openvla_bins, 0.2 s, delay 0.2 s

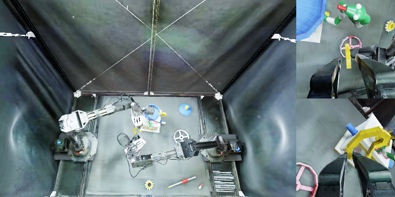R -76 242 1092, -2 -51 86, 72 -60 -34, 8. L -58 176 1052, 18 71 68, 18 65 -74, 25. Camera 1236, 3 -46 -89

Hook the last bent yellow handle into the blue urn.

128 128 128 128 128 128 0 128 128 127 128 129 128 73
